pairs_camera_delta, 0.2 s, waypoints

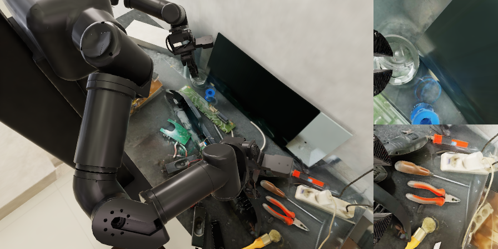R 247 201 768, 46 57 68, -39 82 -42, 69. L 44 -255 1140, 30 45 84, 4 88 -48, 19. Camera 957, 0 -46 -89

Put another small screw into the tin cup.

R: position x=+0 y=+0 z=+0 grip=+1 | L: position x=-19 y=-4 z=-55 rotation rx=-3.1 ry=+0.7 rz=+0.1 grip=+12
